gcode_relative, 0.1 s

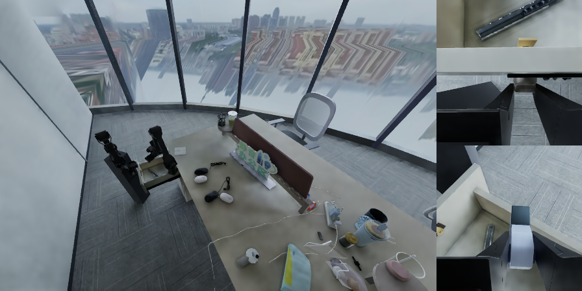R 139 16 -52, 10 65 -75, 99 -17 -2, 19. L -34 102 -142, 31 -24 -92, -66 -75 -3, 18. Camera -640 -915 991, 72 23 -66, 31 -95 0

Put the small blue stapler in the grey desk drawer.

T1 G91 G1 X-3.7 Y2.5 Z-22.2 A0.2 B-0.1 C0.2 S5.2
T2 G91 G1 X0.0 Y0.0 Z0.0 A0.0 B0.0 C0.0 S12.6
